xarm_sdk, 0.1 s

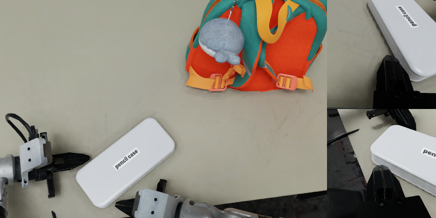R 150 103 27, 19 91 -37, 98 -21 -1, 0. L 244 185 16, 24 -89 -39, -96 -27 3, 0. Camera 100 22 681, 35 0 -93, -1 -100 0
right.set_servo_cartesian([149.8, 103.4, 26.7, -178.2, -68.5, 76.4])
right.set_gripper_position(0)
left.set_servo_cartesian([244.4, 184.9, 15.9, 176.1, -66.7, -70.9])
left.set_gripper_position(0)

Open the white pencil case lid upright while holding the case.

right.set_servo_cartesian([145.2, 105.2, 28.7, -177.1, -69.8, 78.4])
left.set_servo_cartesian([245.0, 192.6, 20.8, 177.3, -67.2, -72.1])
